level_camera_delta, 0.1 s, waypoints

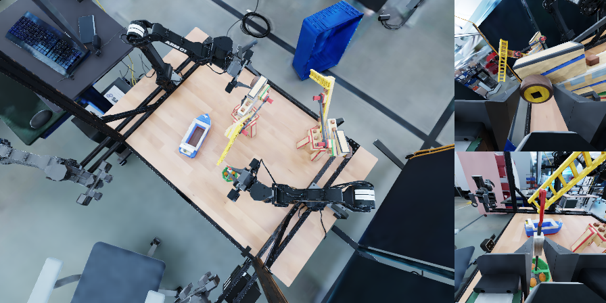R 8 919 148, -77 28 57, 59 -2 81, 14. L 110 851 514, 86 22 -47, -51 51 -69, 51. Camera 1109, 0 97 24, 100 0 0

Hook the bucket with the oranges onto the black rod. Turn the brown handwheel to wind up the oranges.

R492508507499499500486 L500500500499500500459
